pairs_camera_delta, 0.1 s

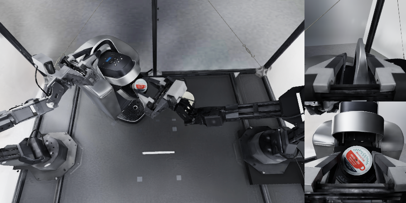R -41 -59 632, -84 -51 20, 55 -77 34, 49. L -193 -167 593, 54 -80 27, 80 40 -44, 28. Camera 841, -2 -44 -90

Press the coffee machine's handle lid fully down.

R: position x=-2 y=-2 z=-1 rotation rx=-0.6 ry=-0.5 rz=+0.2 grip=+11 | L: position x=+0 y=+0 z=+0 grip=-1
